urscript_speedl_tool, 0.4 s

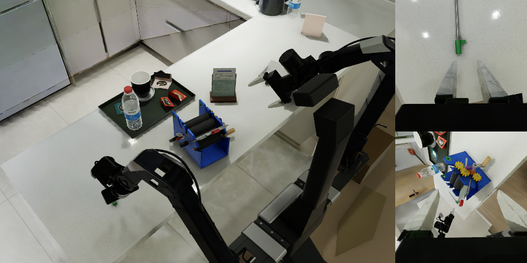R 220 897 953, -64 72 26, 65 69 -32, 98. L -262 1052 651, -26 87 41, 84 0 54, 32. Camera 1148, 0 75 66, 100 0 0

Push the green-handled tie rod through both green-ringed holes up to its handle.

speedl(in_tool([0.000, 0.000, 0.000, 0.00, 0.00, 0.00]), a=5) # right
rq_move(1) # right
speedl(in_tool([-0.003, -0.027, 0.012, -0.01, -0.03, 0.01]), a=5) # left
rq_move(169) # left
